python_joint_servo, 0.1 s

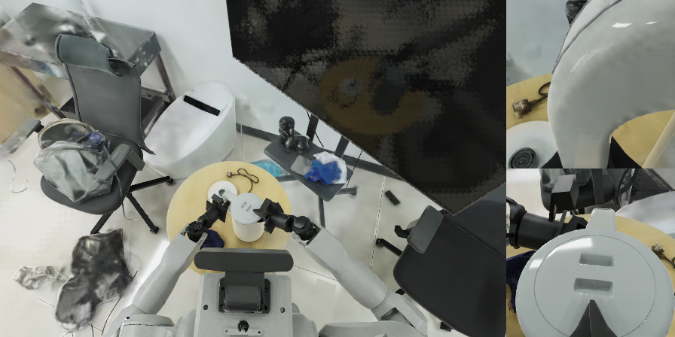R joints -7 -44 34 128 -35 -37 14, 442 -5 253, 44 80 -42, 88 -48 0, 0. L joints -7 33 -21 -111 25 17 6, 541 120 141, 80 -53 -28, -55 -83 -1, 19. Camera 36 -26 1295, 50 3 -87, 4 -100 -2
right.servo_j([-0.123, -0.773, 0.590, 2.232, -0.604, -0.637, 0.245])
right.gripper.move(0.000)
left.servo_j([-0.129, 0.569, -0.364, -1.940, 0.429, 0.294, 0.100])
left.gripper.move(0.019)

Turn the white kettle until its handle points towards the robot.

right.servo_j([-0.155, -0.775, 0.587, 2.185, -0.608, -0.643, 0.271])
left.servo_j([-0.179, 0.495, -0.347, -1.981, 0.401, 0.325, -0.064])
left.gripper.move(0.008)
